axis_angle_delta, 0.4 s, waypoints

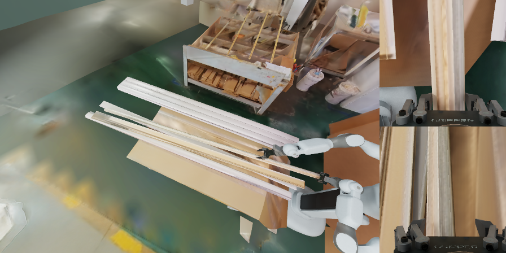R 766 -42 123, 47 6 -88, 12 -99 0, 71. L 235 -111 102, 1 -44 -90, 11 -89 44, 47. Camera 1179 606 1304, 23 -45 -86, -88 -47 1

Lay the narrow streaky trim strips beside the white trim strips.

right position: -1.4 0.6 -3.3; rotation: -0.40 -0.17 0.90 1.2; gripper: 7.0
left position: 0.0 0.0 0.1; rotation: -0.49 -0.59 -0.64 0.3; gripper: 0.3
